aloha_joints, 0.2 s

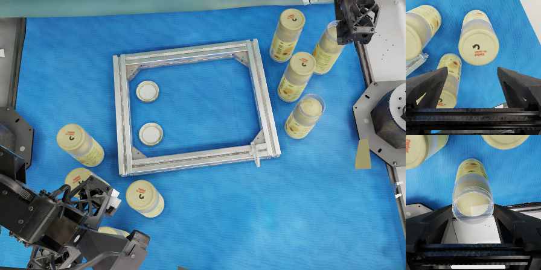R joints -50 -22 40 1 71 -43, 171 -318 157, 0 1 -100, 99 -12 0, 49. L joints -35 0 12 -1 77 -1, -206 178 180, -1 1 -100, -83 56 1, 62. Camera -255 -12 784, 32 -1 -95, -6 -100 -1
[-0.607, 0.003, 0.213, -0.013, 1.346, -0.010, 0.98, -0.867, -0.384, 0.705, 0.014, 1.239, -0.750, 0.77]

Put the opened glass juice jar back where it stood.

[-0.630, 0.032, 0.181, -0.013, 1.350, 0.003, 1.00, -0.866, -0.369, 0.721, 0.014, 1.214, -0.747, 0.55]
